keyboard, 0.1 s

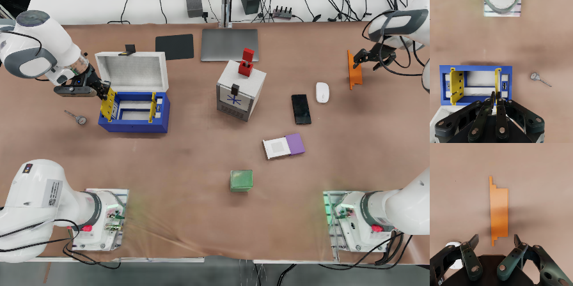R 681 858 646, -1 100 -2, 99 1 -14, 85. L -469 745 448, 1 100 -6, -100 0 -2, 6. Camera 933, -2 95 31, 100 2 0

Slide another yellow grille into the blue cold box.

R> d1 f2 L> f2 x6
